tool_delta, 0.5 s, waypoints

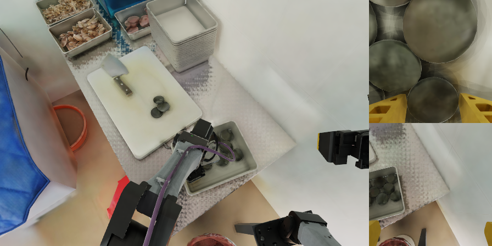R 336 392 163, -1 76 65, 100 -5 7, 93. L 21 732 177, 2 100 0, 44 0 -90, 44. Camera 750, 0 90 44, 100 0 0

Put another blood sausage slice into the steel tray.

R500500500500500500500 L500498500500501499514
